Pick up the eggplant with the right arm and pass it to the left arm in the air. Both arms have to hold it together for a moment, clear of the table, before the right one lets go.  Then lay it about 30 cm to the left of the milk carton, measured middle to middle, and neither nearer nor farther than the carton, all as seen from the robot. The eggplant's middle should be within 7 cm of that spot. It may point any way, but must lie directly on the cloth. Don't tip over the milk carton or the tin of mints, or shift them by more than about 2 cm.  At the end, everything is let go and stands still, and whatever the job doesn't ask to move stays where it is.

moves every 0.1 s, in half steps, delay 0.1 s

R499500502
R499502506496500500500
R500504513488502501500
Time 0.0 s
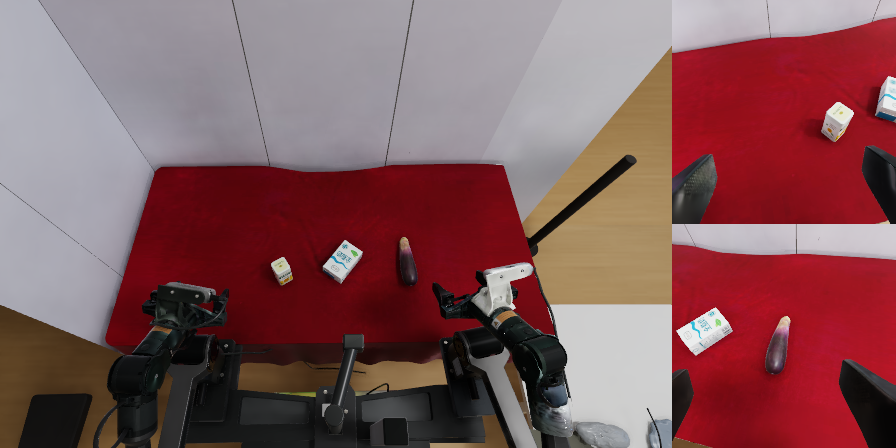C560 R566689331469555578595509531100 L429689326512555582599502484100

R499506524482504500500
R497508534478504500500
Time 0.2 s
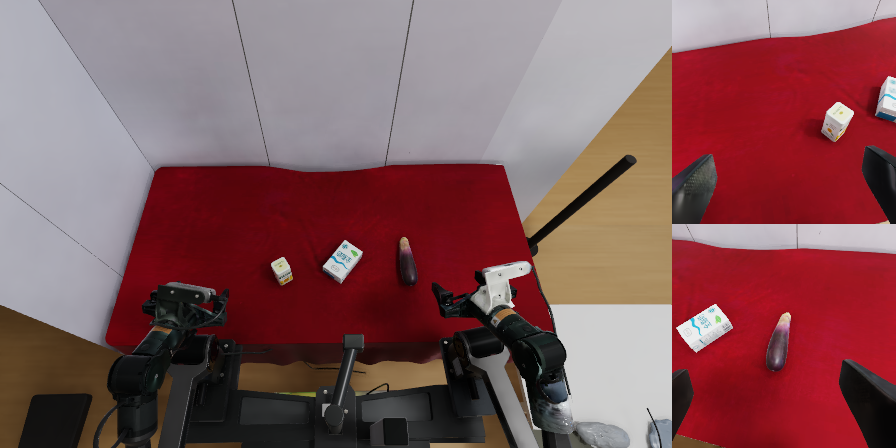C560 R565690332469559575595511530100 L429689326512555582599502484100

R497506543476506499500
R495506551474506498500
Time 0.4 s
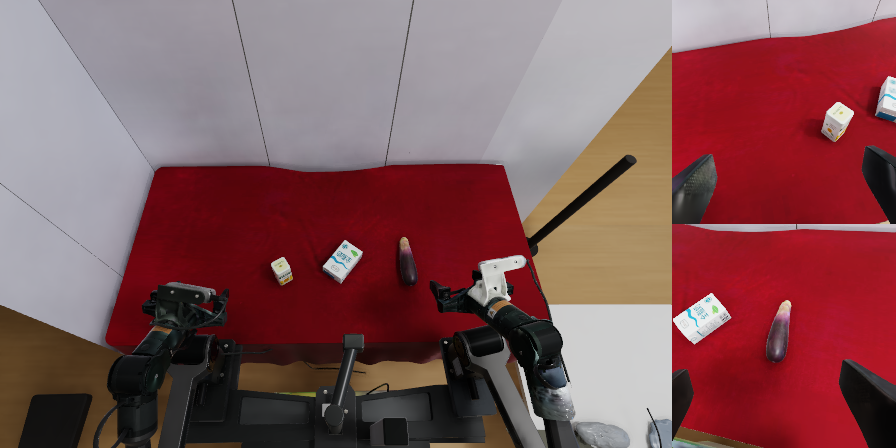C560 R565693334470565570595513528100 L429689326512555582599502484100

R491510558470508497500
R487518563469508496500
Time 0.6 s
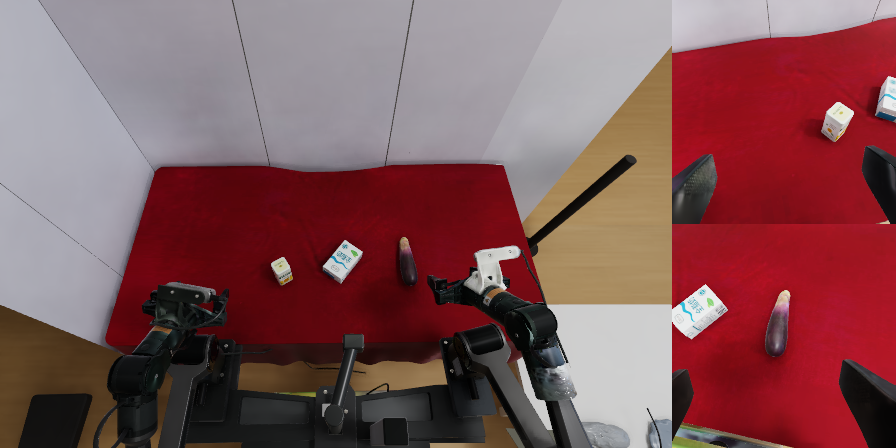C560 R565694337472572563596515525100 L429689326512555582599502484100

R483528565468508493500
R480538566467508490500
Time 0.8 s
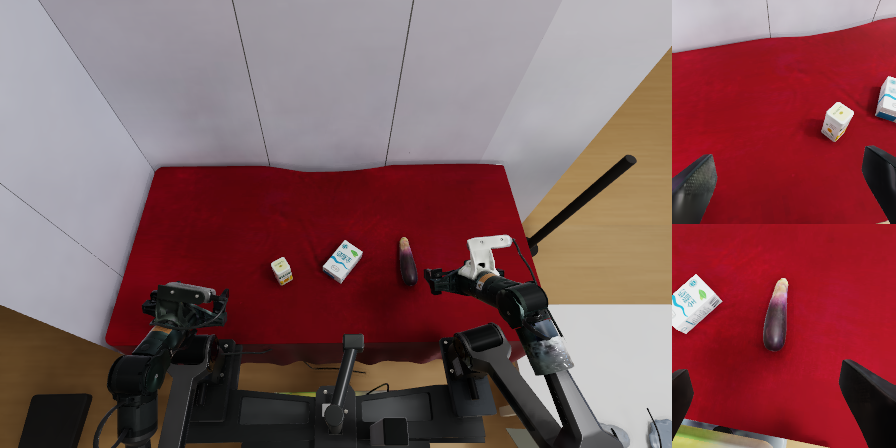C560 R563697341474579555596516522100 L429689326512555582599502484100

R477548564468508488500
R473556563469506487500
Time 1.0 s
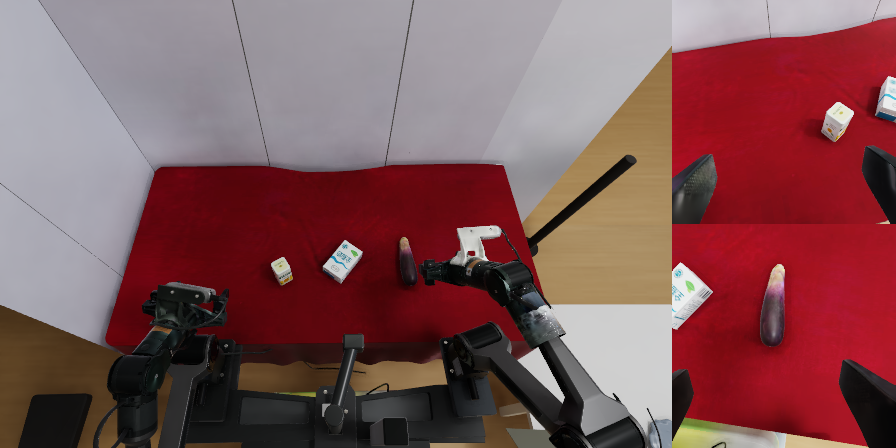C560 R562702346478586546597515518100 L429689326512555582599502484100

R471562559471506486500
R472566553473506487500
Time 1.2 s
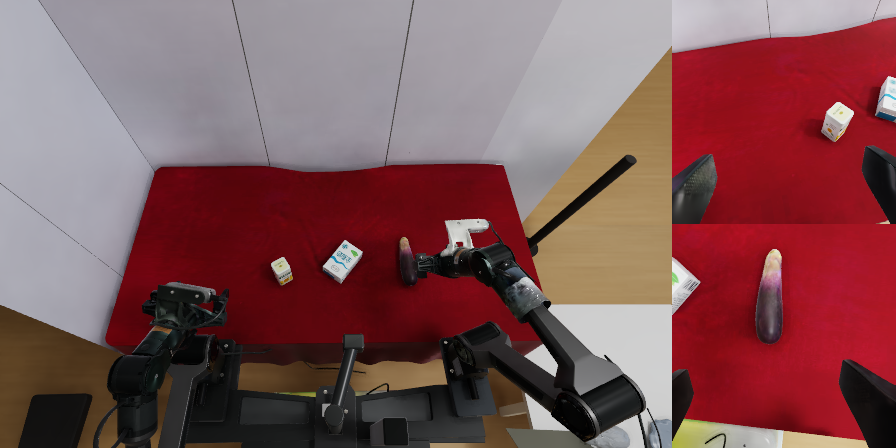C560 R560708349483592536598513515100 L429689326512555582599502484100

R471570546476504486500
R471570539478502485500
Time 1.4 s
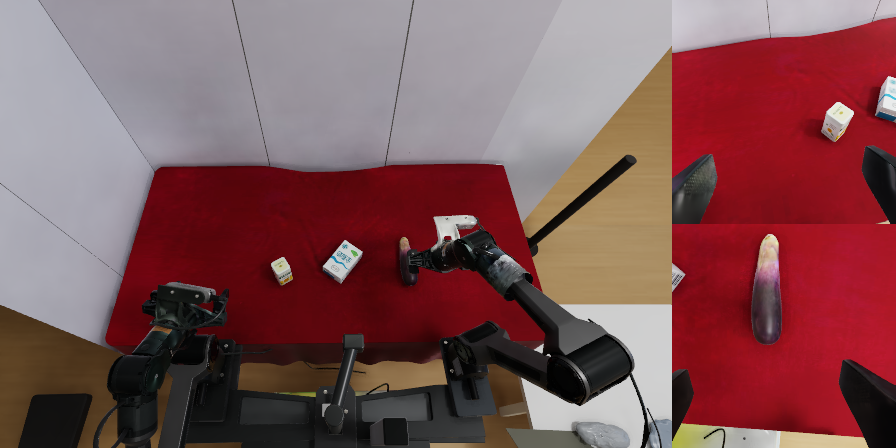C560 R558714353487596527599510512100 L429689326512555582599502484100

R475566532480502486500
R478560527484502488500
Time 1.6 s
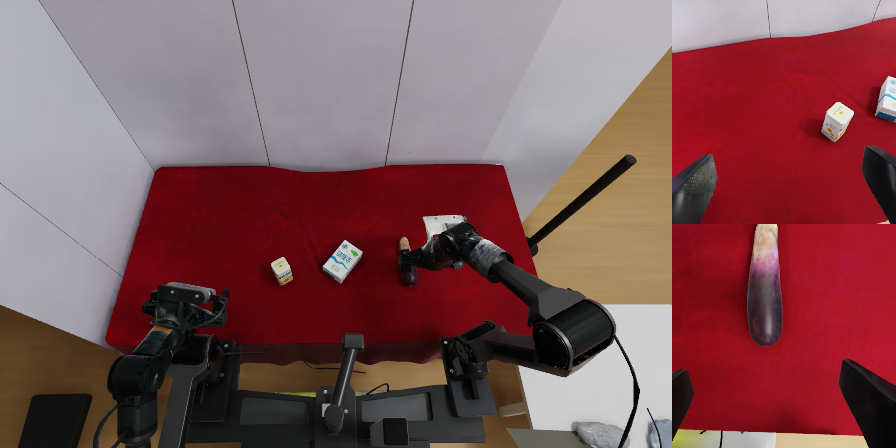C560 R556721354493598518599506511100 L429689326512555582599502484100

R480552522489500490500
R484540519493500492500
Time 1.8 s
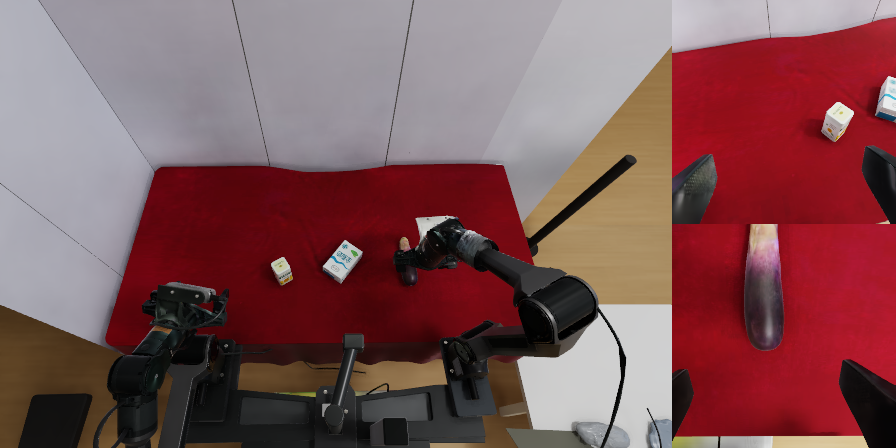C560 R555726355497599512599502510100 L429689326512555582599502484100

R488524516
R492510516
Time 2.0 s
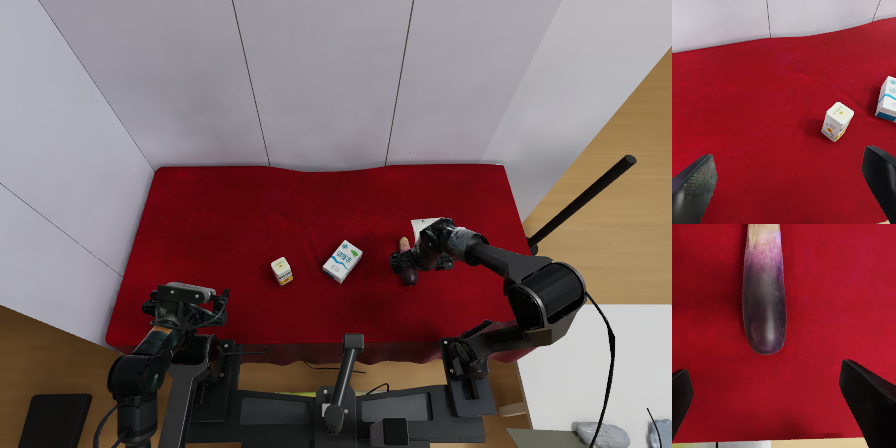C560 R554730356499600509600500510100 L429689326512555582599502484100

R493502514
R493498514
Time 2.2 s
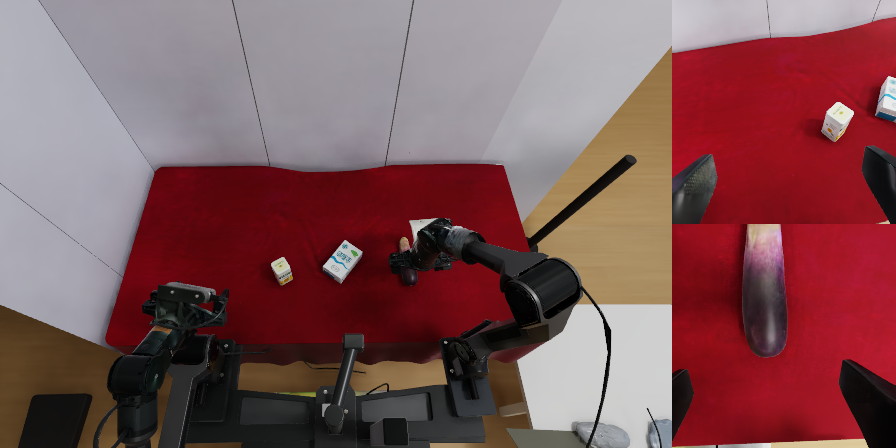C560 R554731356499600509600500509100 L429689326512555582599502484100

R494498513
R494498513
R494498513
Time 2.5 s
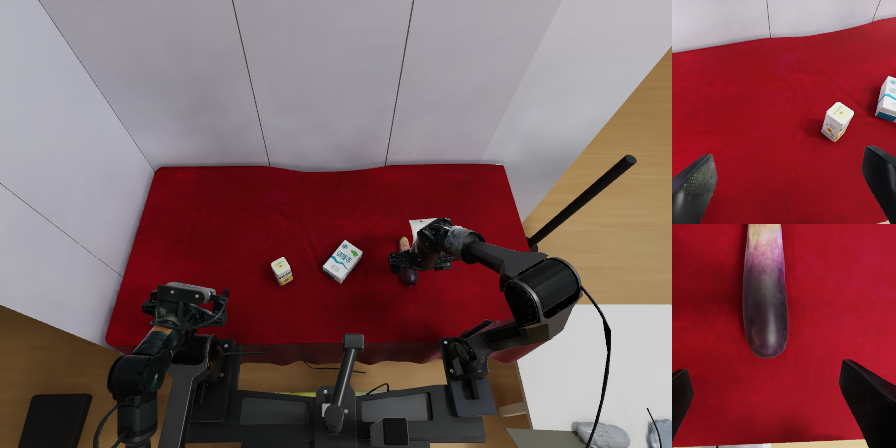C560 R554731356499600509600500509100 L429689326512555582599502484100

R495498511
R497500505
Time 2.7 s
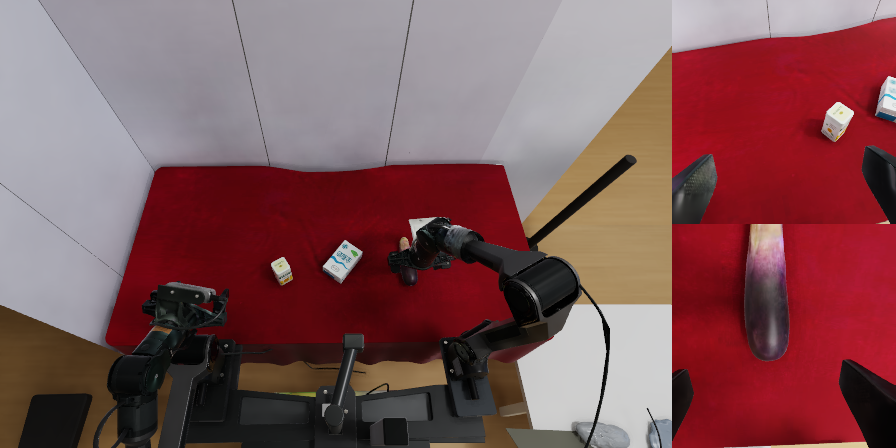C560 R553731357499600510600500510100 L429689326512555582599502484100

R499500502
hold
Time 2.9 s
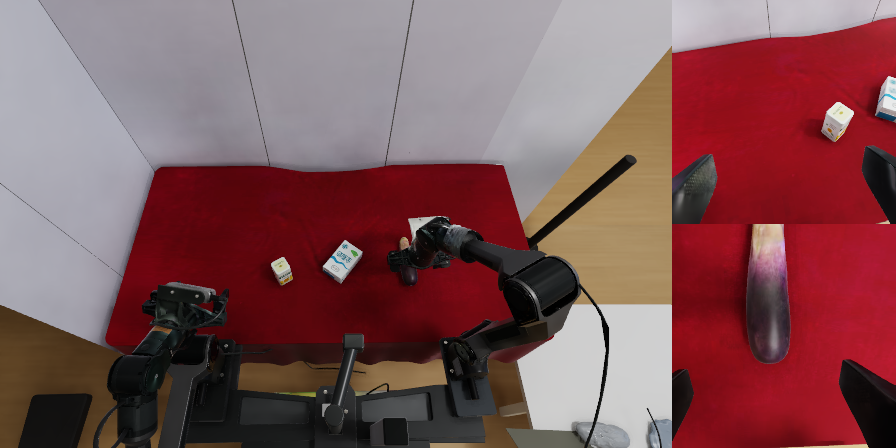C560 R553730358499599510600500510100 L429689326512555582599502484100

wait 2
R502528510
R502556519498498499500
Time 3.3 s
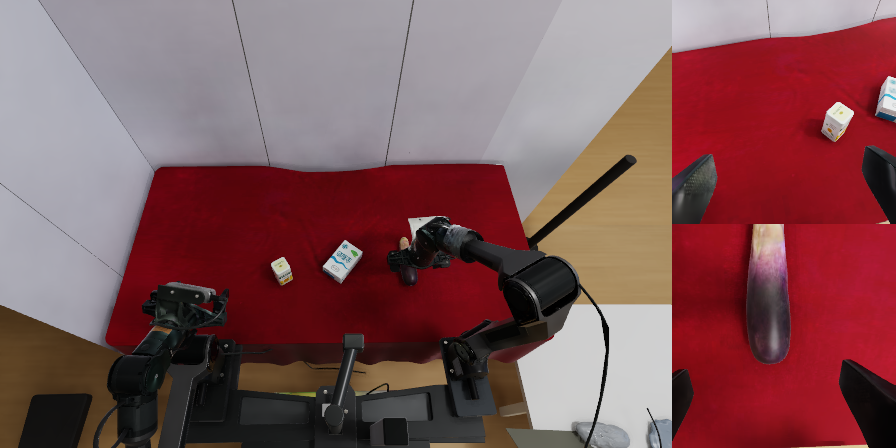C560 R553731358499599511600500510100 L429689326512555582599502484100

R504566520
R507564513
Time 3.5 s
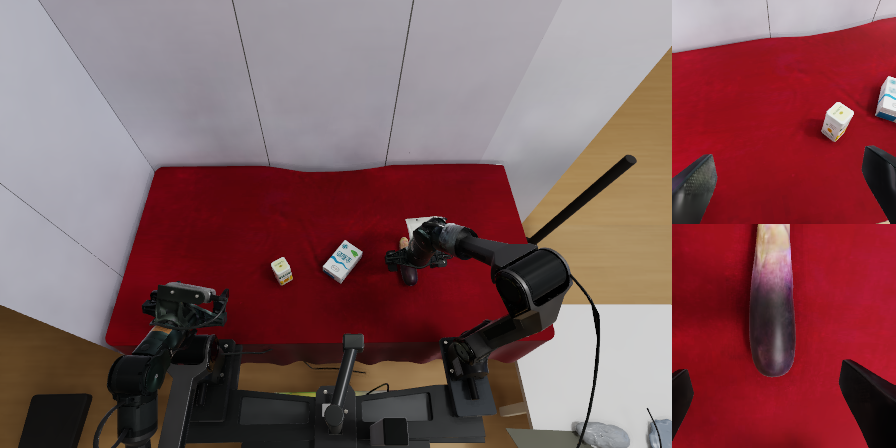C560 R552735360499599511599500510100 L429689326512555582599502484100

R508556506
R507548504
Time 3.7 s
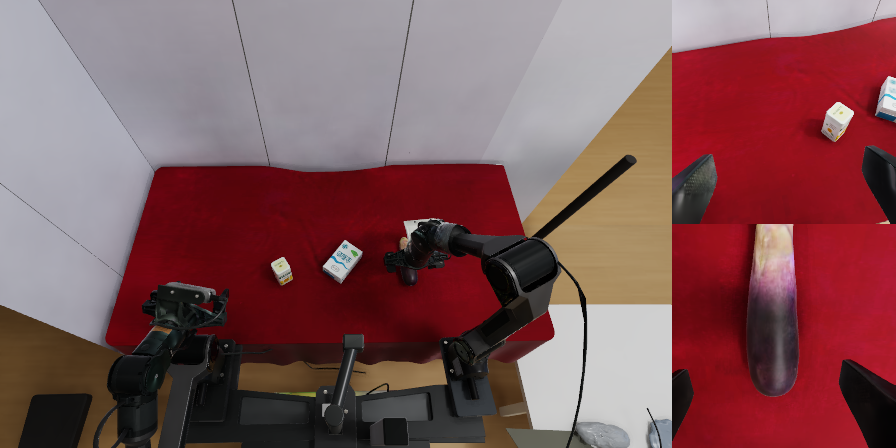C560 R552740361499599510599500511100 L429689326512555582599502484100

R508540502
R510532498
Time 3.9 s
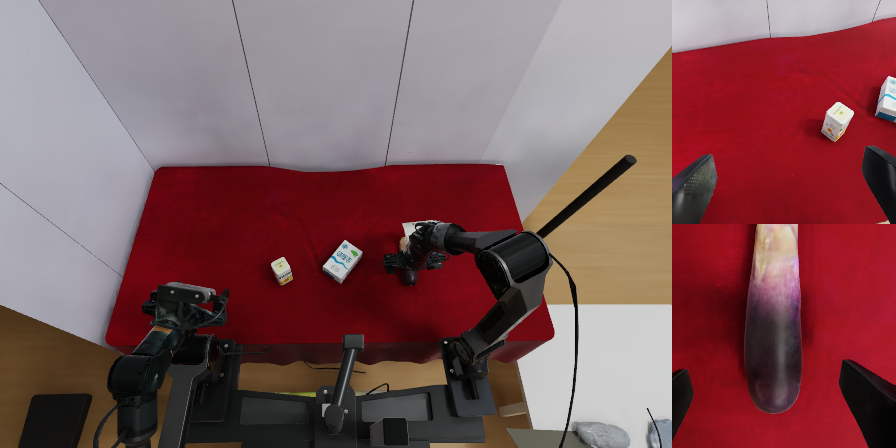C560 R552744362499599511599500512100 L429689326512555582599502484100

R509528496
R509524496
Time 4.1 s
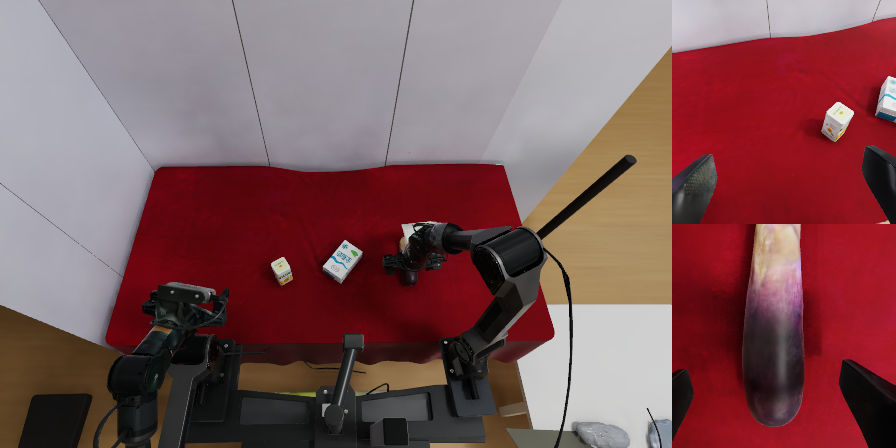C560 R552746363499599511599500512100 L429689326512555582599502484100

R509524496
R509522496
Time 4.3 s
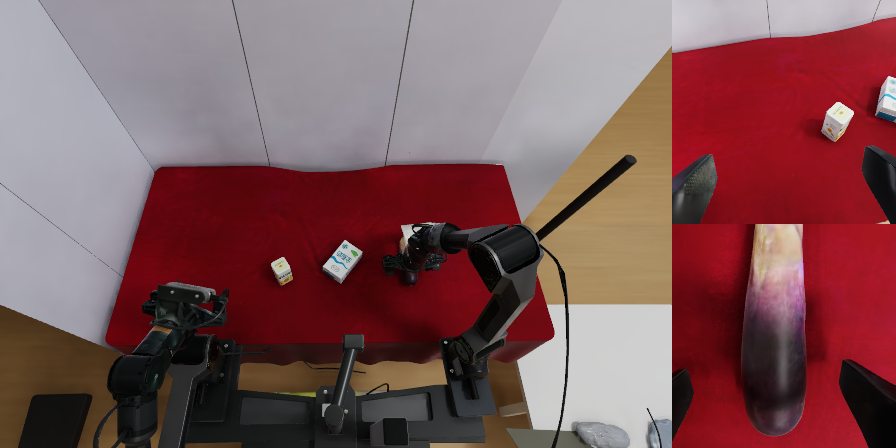C560 R552748363499599511599500512100 L429689326512555582599502484100

R510522494
R510516494
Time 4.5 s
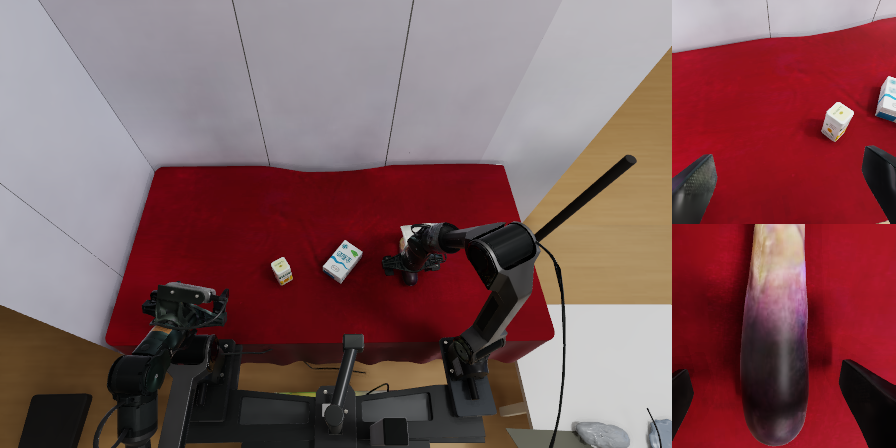C560 R552749364499599511599500512100 L429689326512555582599502484100

R511510492496502498460
R511506492496502498460
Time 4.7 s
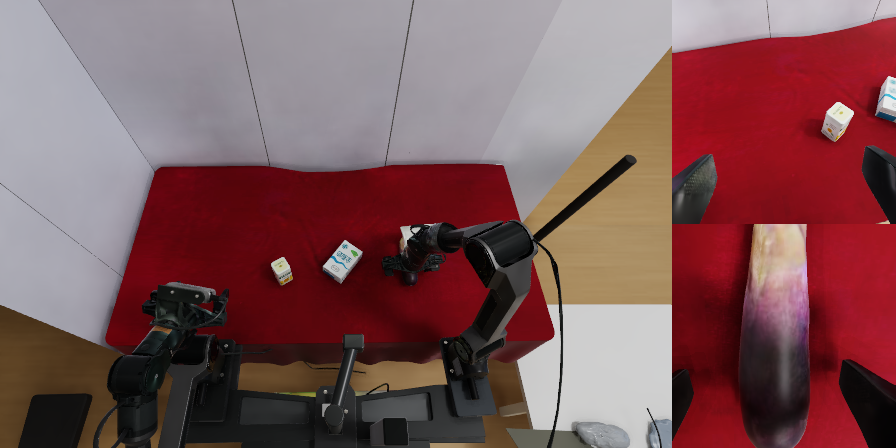C560 R552750364499599511599500512092 L429689326512555582599502484100

R509506491496502498460
R509504491496502498460
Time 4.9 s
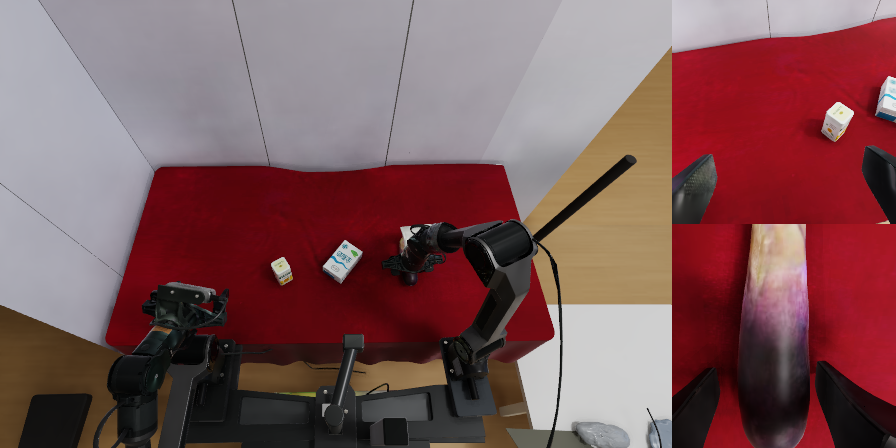C560 R552751364499599511599500512058 L429689326512555582599502484100

R509504491496502498460
R508504493498502499460
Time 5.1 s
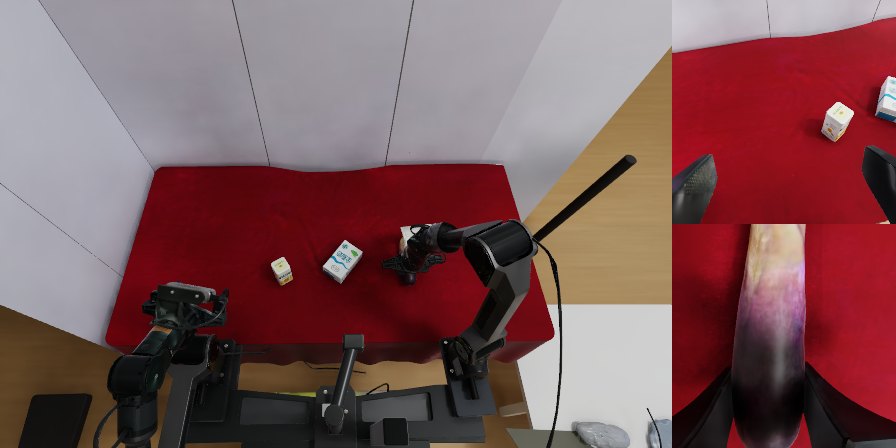C560 R552751364499599511599500512039 L429689326512555582599502484100

R508504493498502499462
R506504492498502499462
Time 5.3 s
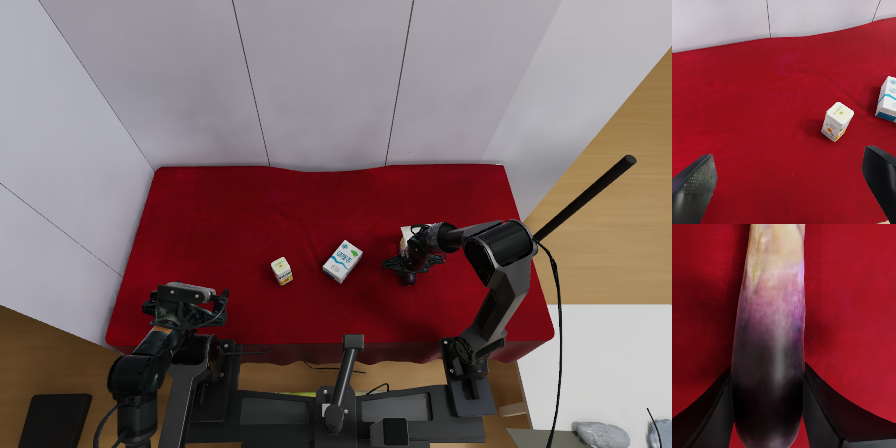C560 R552751364499599511599500512038 L429689326512555582599502484100

R506502492498502499463
R505502494
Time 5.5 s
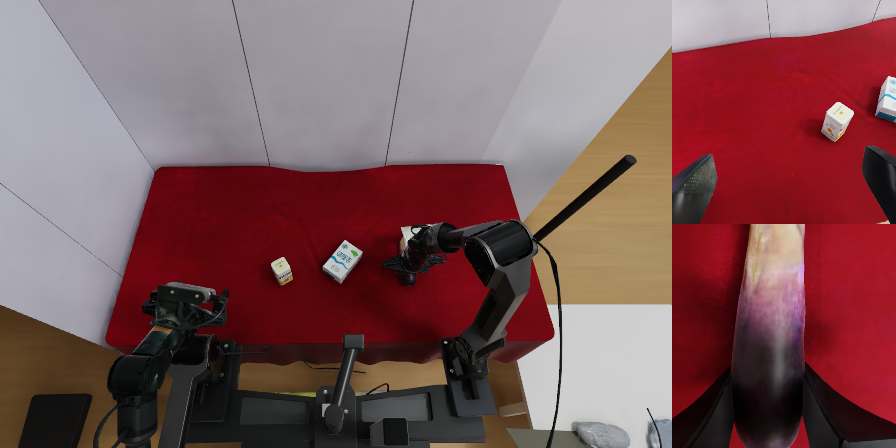C560 R552751364499599511599500511038 L429689326512555582599502484100

R504502496
R504500496
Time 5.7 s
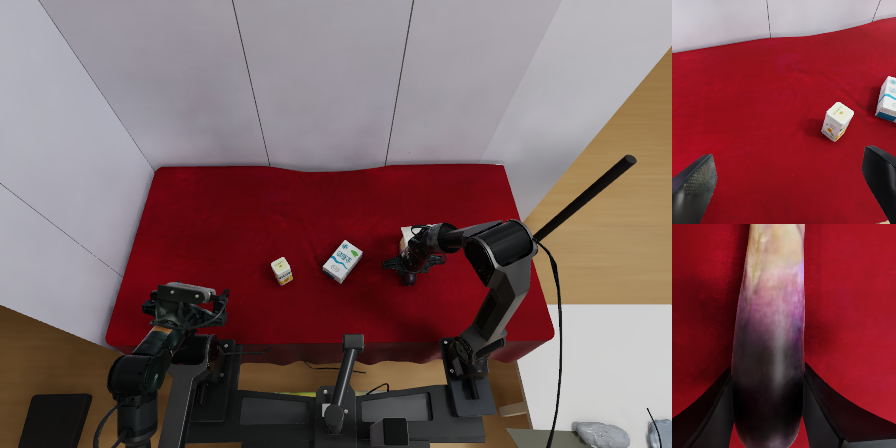C560 R552751364499599511599500511038 L429689326512555582599502484100

R504500496
R504500497
R502500496
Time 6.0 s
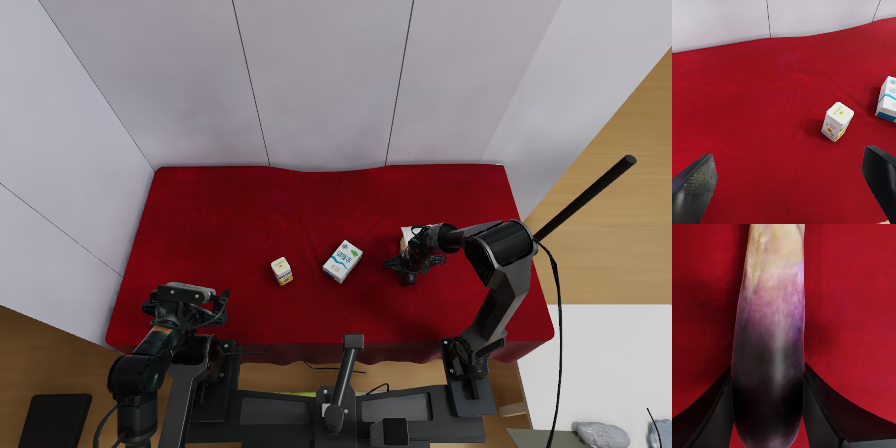C560 R552751364498599511599500511038 L429689326512555582599502484100

R502500496
R502500496
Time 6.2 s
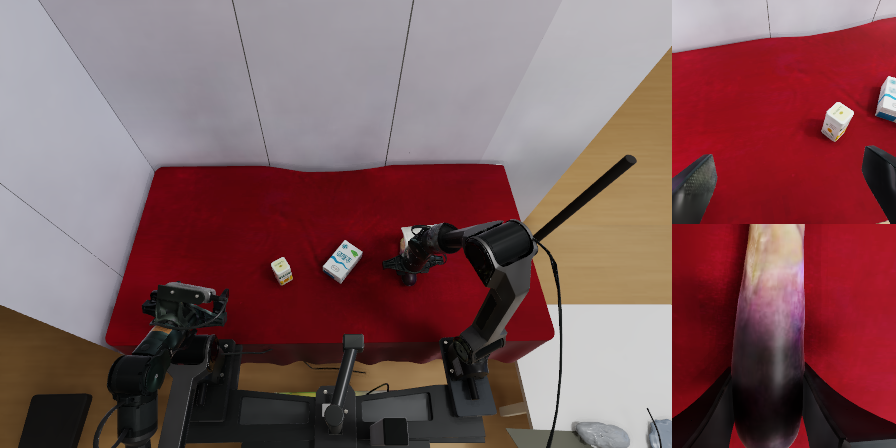C560 R552751364498599511599500511038 L429689326512555582599502484100

hold
R494482499 L514498507494506495482
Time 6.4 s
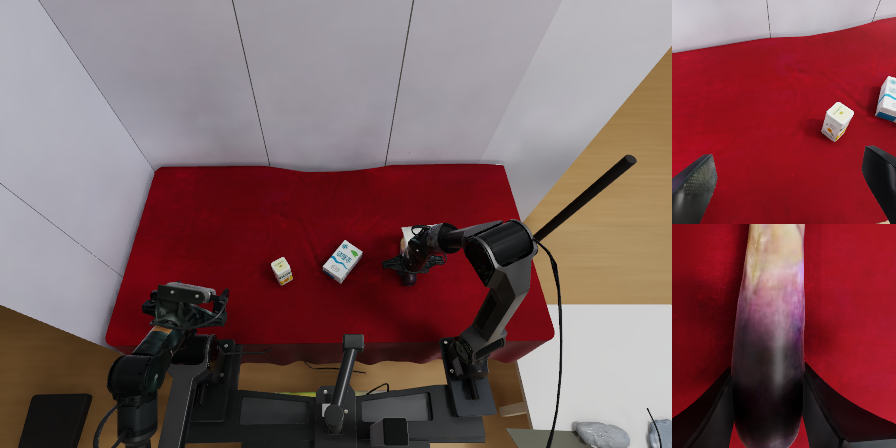C560 R552751364498599511599500510038 L429689326512555582599502484100

R487464500 L527496513487510491482
R465452503499498511490 L547492523478516482492
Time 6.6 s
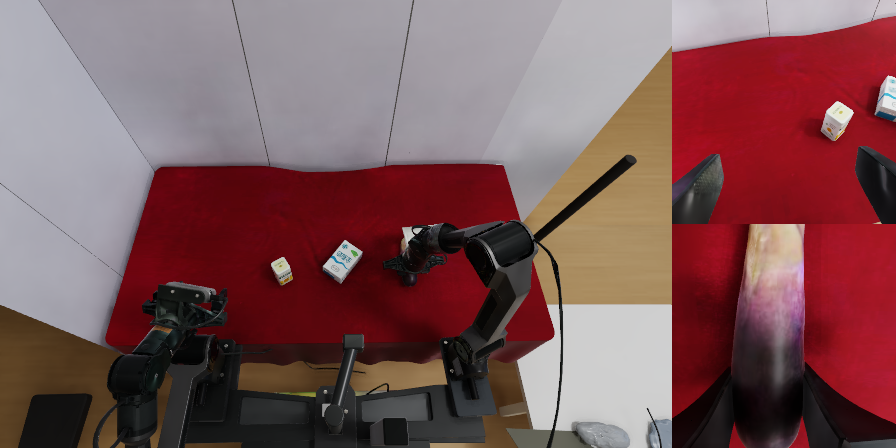C560 R553750362500600509599499510038 L430690326513557581599501483087

R439440514501496525490 L563484531473522478500
R418436526506494537490 L571480537471522472500
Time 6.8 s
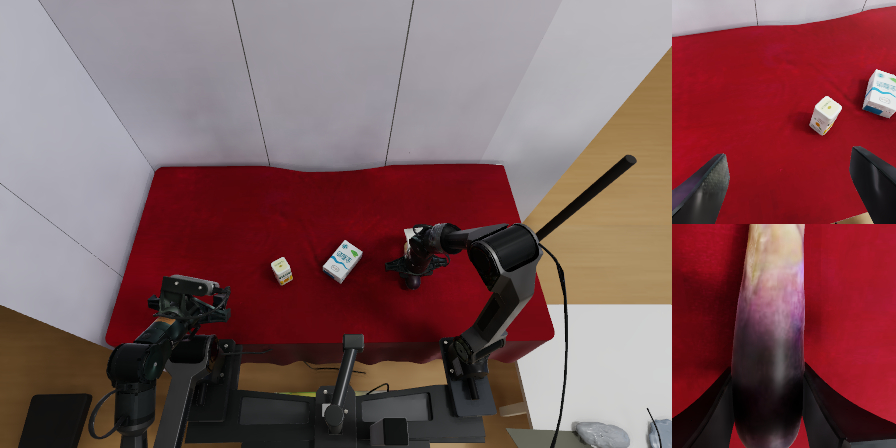C560 R553748360500600505600499509038 L433690328519563576598495479083

R412438530506492541490 L573478543472522471500
R410442529506492541490 L572480549473520469500
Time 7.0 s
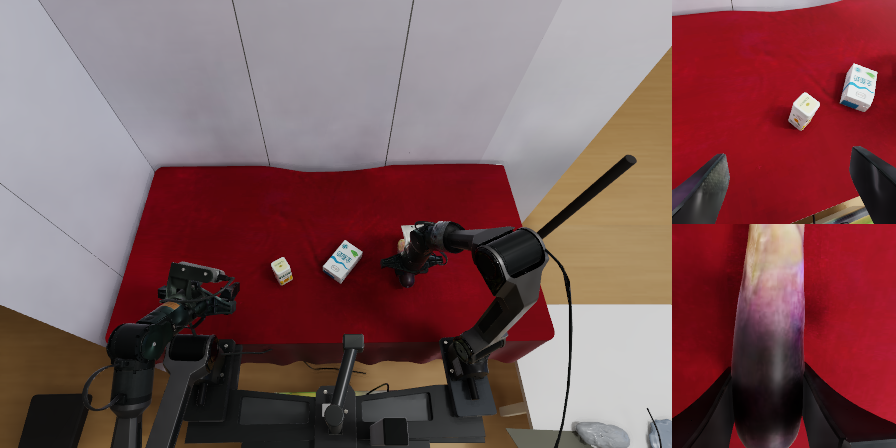C560 R548744360491600504599509510038 L439689330528568568596486474083

R410444529506494541490 L572480553471518468500
R409444531509494540490 L572484558471514468500
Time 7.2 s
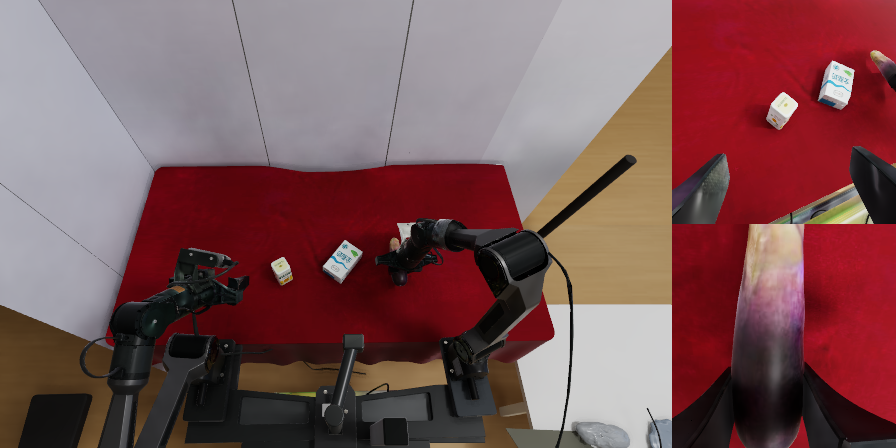C560 R542742359481598502598518511038 L444689334537572559593476471083

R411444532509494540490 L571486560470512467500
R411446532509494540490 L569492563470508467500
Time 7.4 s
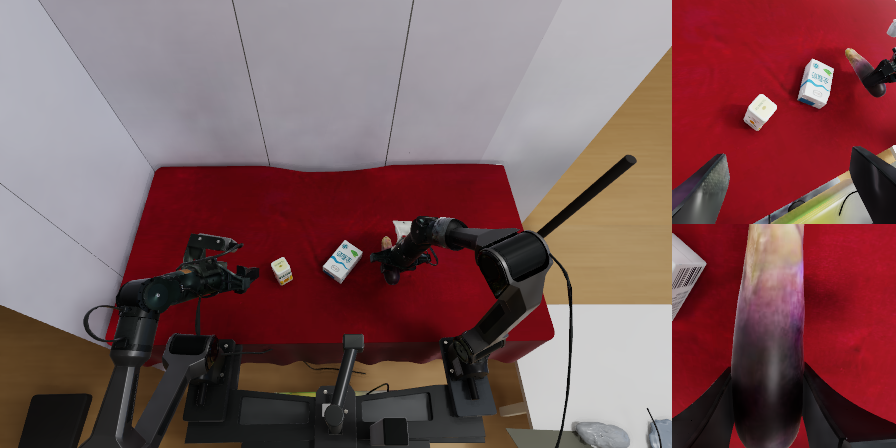C560 R536739360472596500595528511035 L450688338546573550589466469083

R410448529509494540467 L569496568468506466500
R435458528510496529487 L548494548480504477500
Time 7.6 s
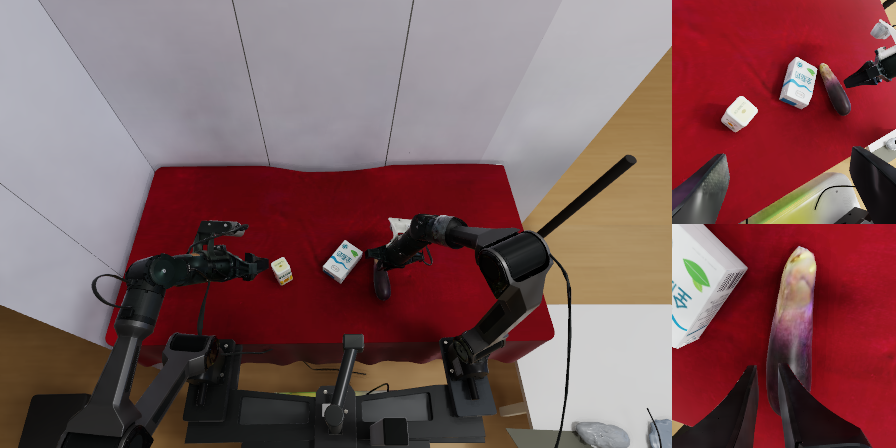C560 R530736360462593500592538512006 L455688343553574541585455472083

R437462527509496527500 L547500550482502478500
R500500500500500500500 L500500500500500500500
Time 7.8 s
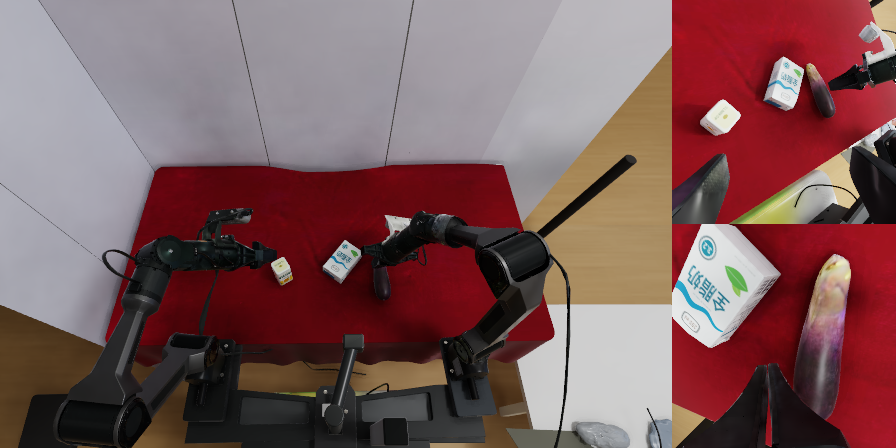C560 R526734361455589500589545512000 L459689346558573535581447475083

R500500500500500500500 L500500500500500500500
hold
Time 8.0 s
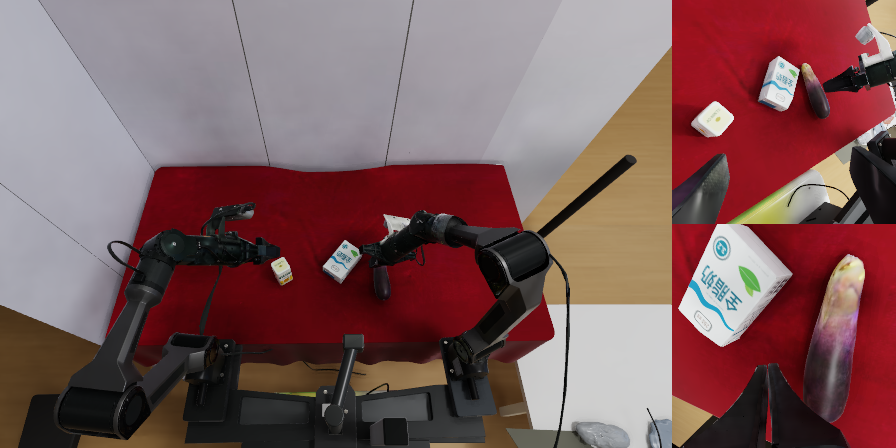C560 R525734360454589499588546512000 L460689347559573534580446475083

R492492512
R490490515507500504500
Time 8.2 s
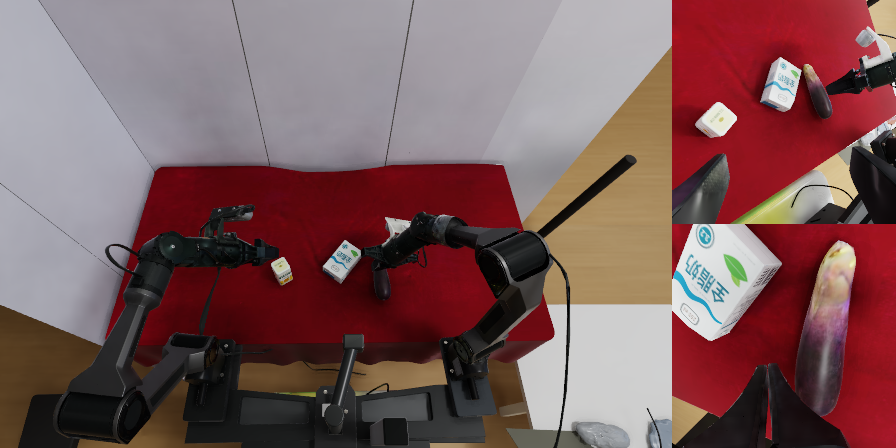C560 R526735359455589497589545511000 L460689347559573535581447474083

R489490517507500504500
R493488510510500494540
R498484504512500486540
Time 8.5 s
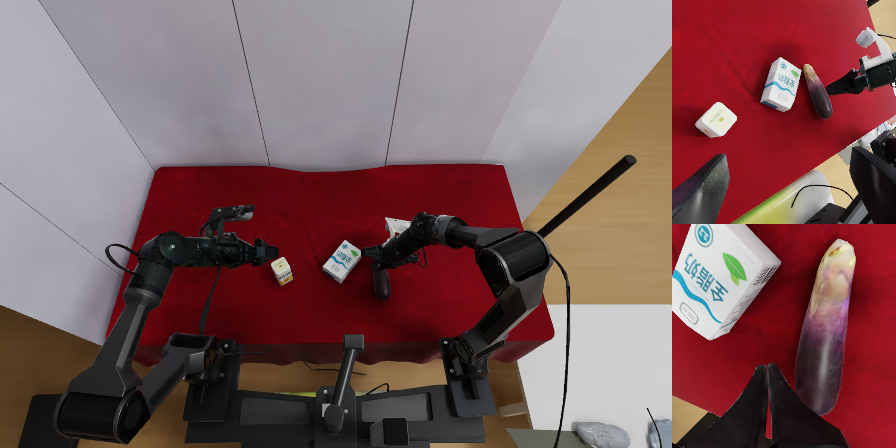C560 R526735359455589497589545511006 L460689347559573535581447474083

R506480496516502472540
R513476493520502465540
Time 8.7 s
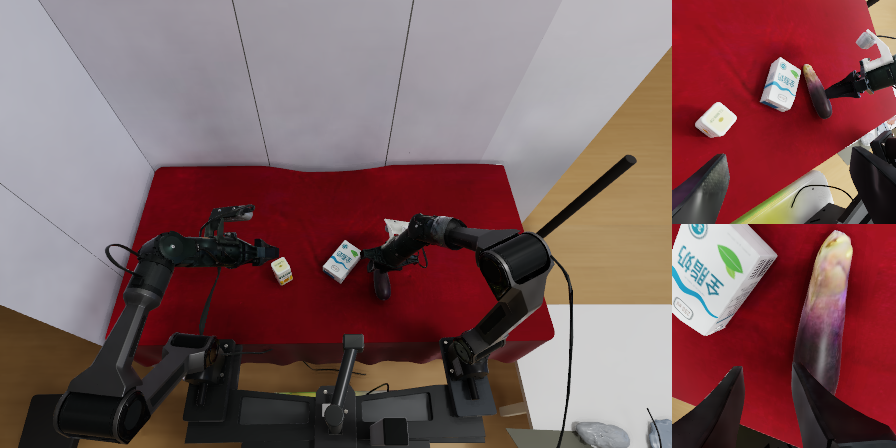C560 R527734357460592497591540511038 L460689347559573535581447474083

R514476494522504464540
R511476496520504468537
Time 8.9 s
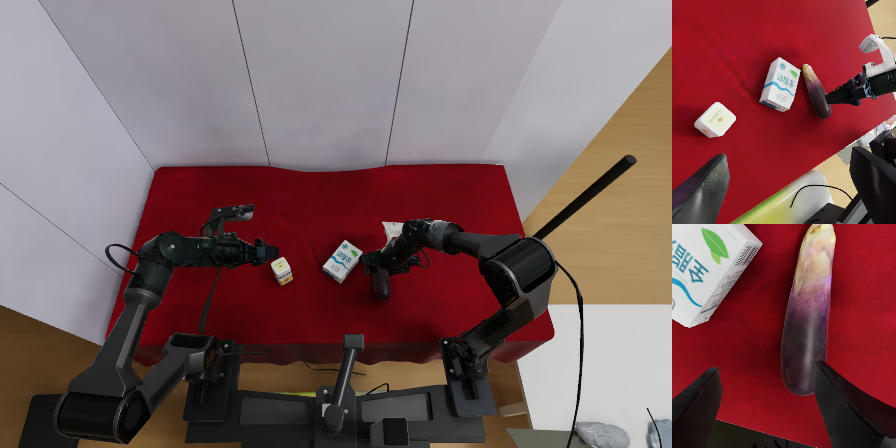C560 R529734355471596500595528512070 L460689347559573535581447474083

R505476498517502475521
R498478504513502487507
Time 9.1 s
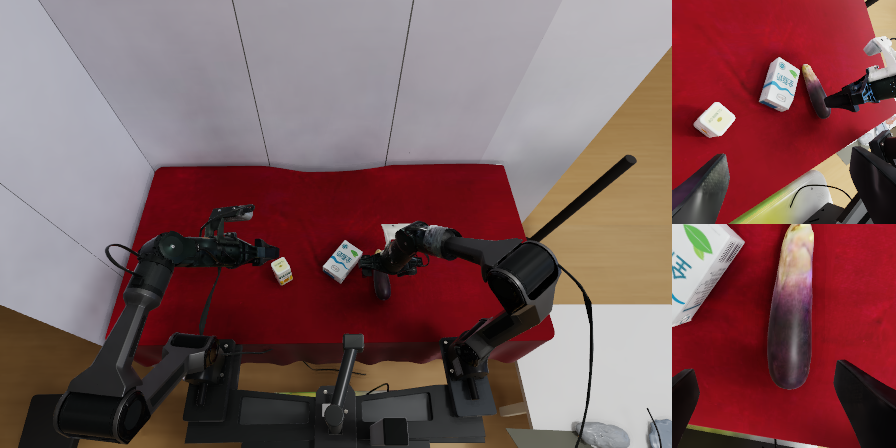C560 R531733353482598504598518512095 L460689347559573534581446474083

R492478507512500490500
R490476506512500490500
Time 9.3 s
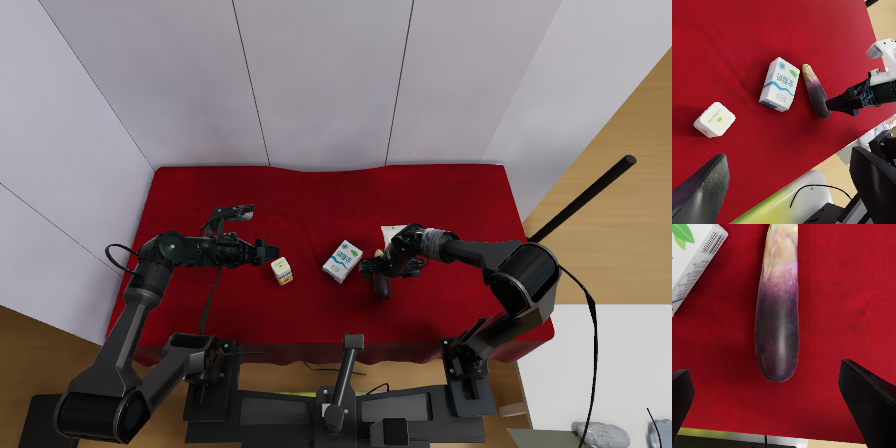C560 R533733352488599505599511512099 L460689347559573534580446474083

R491476504512500488500
R493476501513500487500
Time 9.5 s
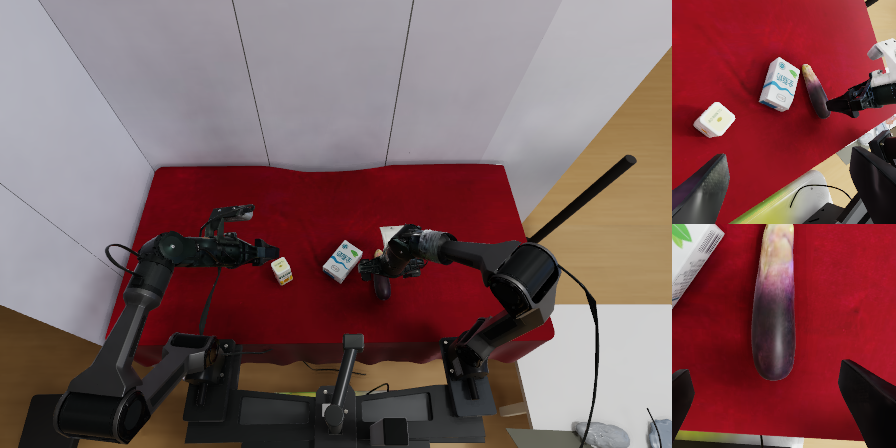C560 R533732351492599507599507512099 L460689347559573534580446474083

R492478503512500488500
R487478509511500496500
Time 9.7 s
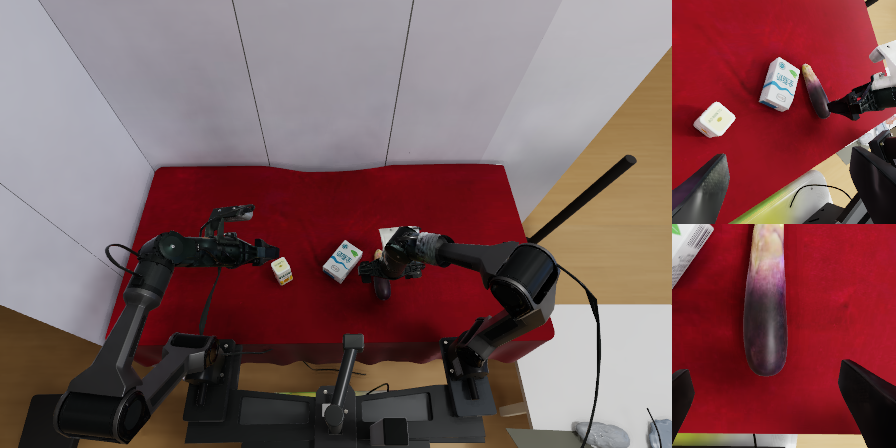C560 R534731350498600509599501512099 L460689347559573534580446474083

R483480512510498503500
R480482513508498506500
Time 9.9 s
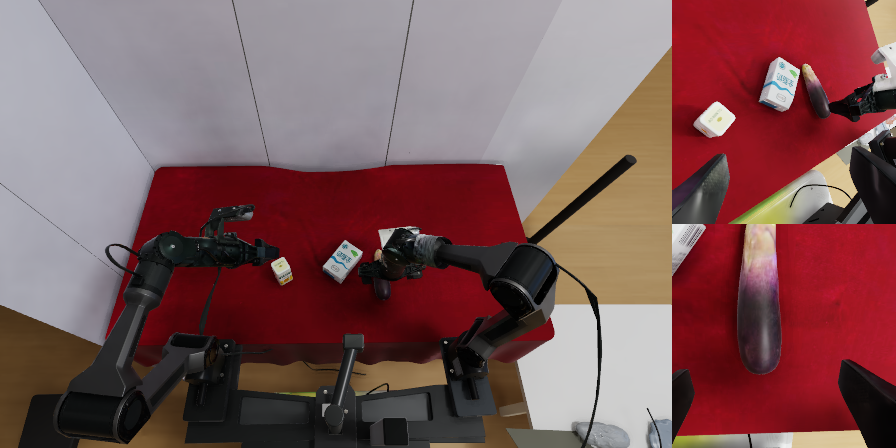C560 R535731350501599510599498512099 L460689347559573534580446474083

R479484512507498508500
R479484512505498507500
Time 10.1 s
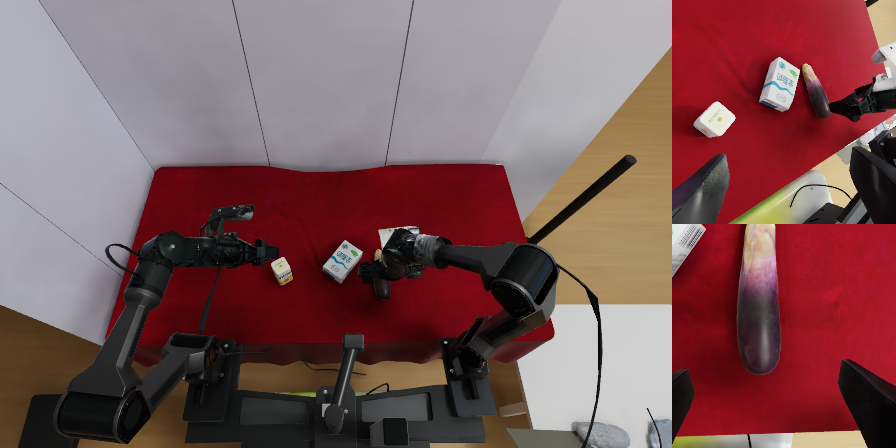C560 R535731350501599510599498512099 L460689347559573534580446475083

R479484512505498507500
R482488509506498505500
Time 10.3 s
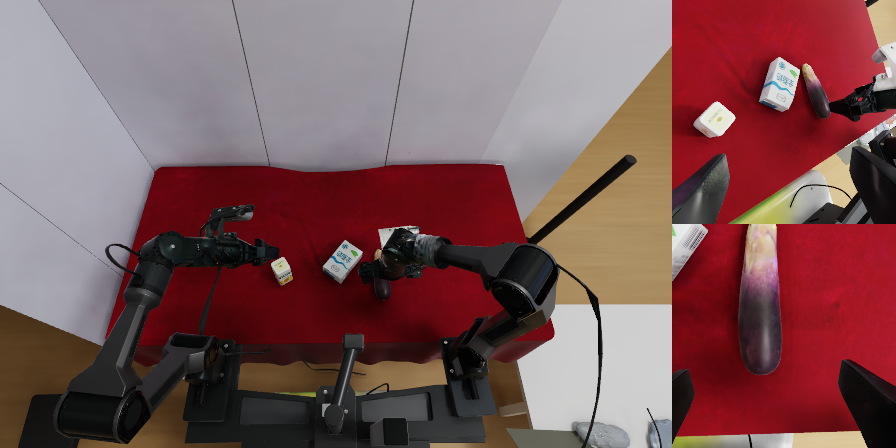C560 R534730350500599511599498512099 L460689347559573534580446475083

R488492505
R494496504
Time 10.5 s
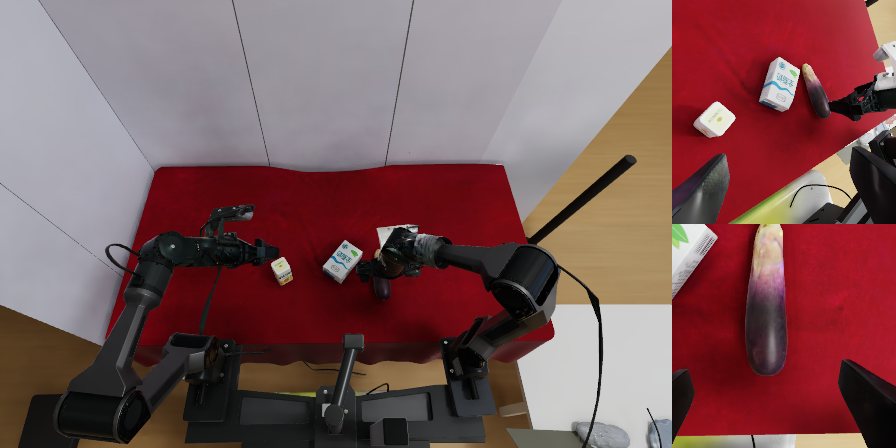C560 R533729351499599512599499512099 L460689347559573534580446475083

R496498503
hold
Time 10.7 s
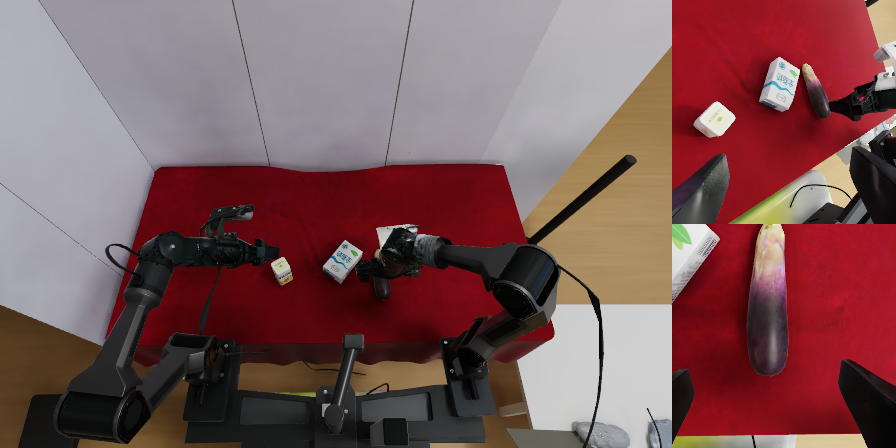C560 R533729351499599513599499512099 L460689347559573534580446475083

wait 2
R497530505
R496558509
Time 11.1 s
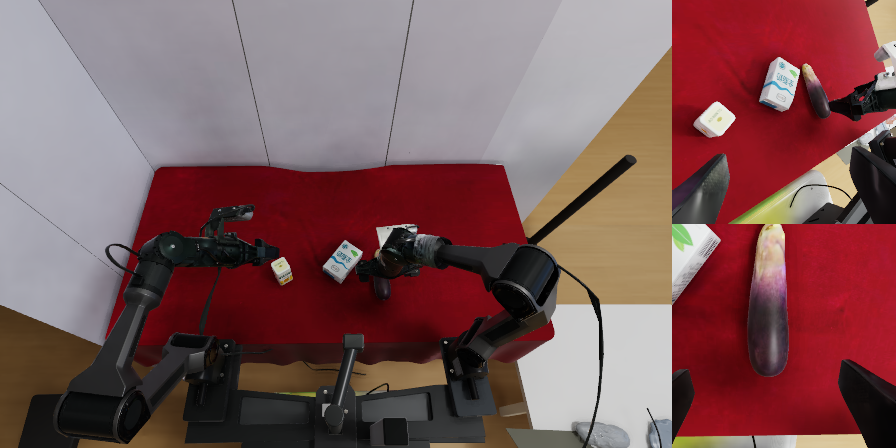C560 R533729351499599513599500512099 L460689347559573534580446475083

R496572509
R504574504
